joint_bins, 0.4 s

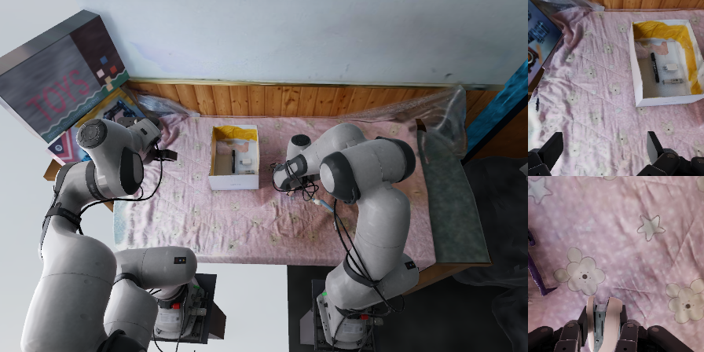R joints 19 23 2 -135 -2 157 42, 476 -120 30, 0 0 -100, -35 -94 0, 34. L joints 7 -63 5 -162 -3 127 10, 351 356 398, 47 -3 -88, 0 -100 4, 89. Camera -194 -16 1157, 55 2 -84, 5 -100 1

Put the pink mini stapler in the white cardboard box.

128 119 128 127 129 120 127 0 128 128 128 128 128 128 128 255
